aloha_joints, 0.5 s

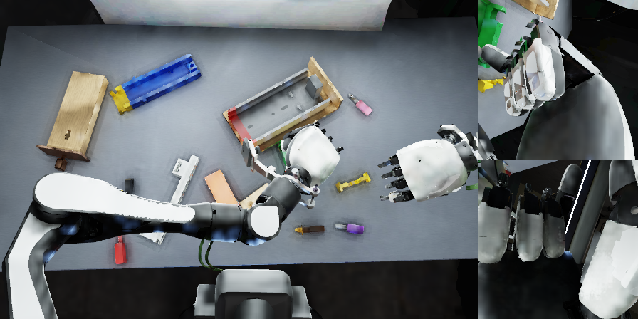R joints -49 -47 86 -89 90 -21, 314 -296 130, -49 -4 -87, 11 -99 -1, 33, tips 39 101 69, 40 44 76, 25 72 4, 39 72 -9, 55 69 -26. L joints 30 -100 59 107 49 -13, 392 -99 70, -2 -26 -97, 70 -69 17, 13, tips 31 -88 67, 31 -50 67, 17 -69 6, 32 -69 -7, 46 -70 -20. Camera 155 8 867, 29 2 -96, 0 -100 -2
[0.523, -1.750, 1.031, 1.865, 0.857, -0.230, 0.13, 0.031, -0.088, 0.067, 0.031, -0.050, 0.067, 0.017, -0.069, 0.006, 0.032, -0.069, -0.007, 0.046, -0.070, -0.020, -0.850, -0.814, 1.506, -1.551, 1.567, -0.369, 0.33, 0.039, 0.101, 0.069, 0.040, 0.044, 0.076, 0.025, 0.072, 0.004, 0.039, 0.072, -0.009, 0.055, 0.069, -0.026]

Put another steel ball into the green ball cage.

[0.506, -1.851, 1.200, 1.876, 0.683, 0.089, 0.00, 0.031, -0.088, 0.067, 0.031, -0.050, 0.067, 0.017, -0.069, 0.006, 0.032, -0.069, -0.007, 0.046, -0.070, -0.020, -0.850, -0.814, 1.506, -1.551, 1.567, -0.369, 0.39, 0.039, 0.101, 0.069, 0.040, 0.044, 0.076, 0.025, 0.072, 0.004, 0.039, 0.072, -0.009, 0.054, 0.069, -0.026]
